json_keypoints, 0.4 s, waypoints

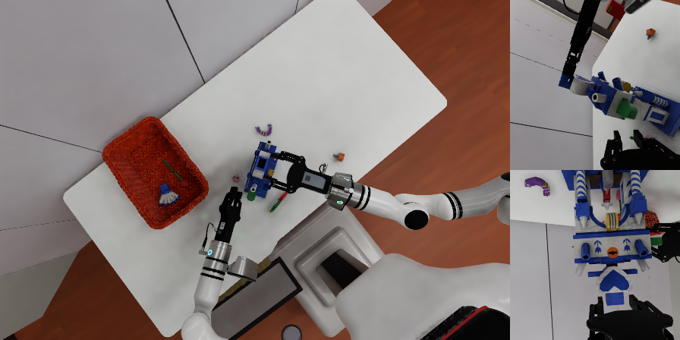R 405 11 241, 83 55 -3, -55 83 1, 47. L 414 123 124, 58 -75 -33, -51 -1 -86, 26. Camera 381 80 825, 8 -6 -100, -61 -79 0
{"right": {"points": [305.1, -55.2, 243.9, 423.5, -16.7, 240.4, 386.6, 39.0, 241.2]}, "left": {"points": [345.1, 212.1, 164.2, 402.3, 122.4, 104.2, 425.9, 122.7, 144.0]}}

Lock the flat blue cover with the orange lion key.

{"right": {"points": [288.4, -68.5, 243.9, 407.2, -30.8, 240.1, 370.0, 25.8, 240.5]}, "left": {"points": [345.1, 212.1, 164.0, 402.0, 122.3, 103.4, 426.4, 122.7, 144.5]}}
